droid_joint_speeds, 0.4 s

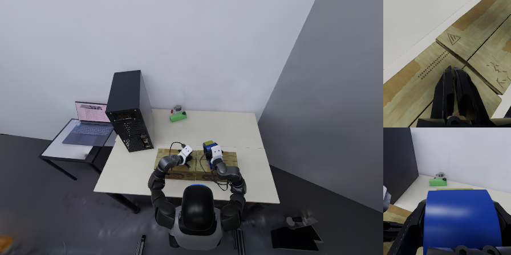R joints -62 -32 -1 -30 99 71 -67, 358 -60 307, 94 32 -13, 33 -94 5, 58. L joints -66 38 -10 -11 -63 92 -2, 347 46 186, 51 -56 -65, -73 -68 1, 4. Camera -127 14 1055, 64 4 -77, 5 -100 -1

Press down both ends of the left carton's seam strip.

[0.00, 0.00, -0.01, 0.00, 0.01, 0.00, 0.00, 0.64, 0.40, 0.41, -0.48, -0.20, -0.18, -0.76, 0.04, 0.96]
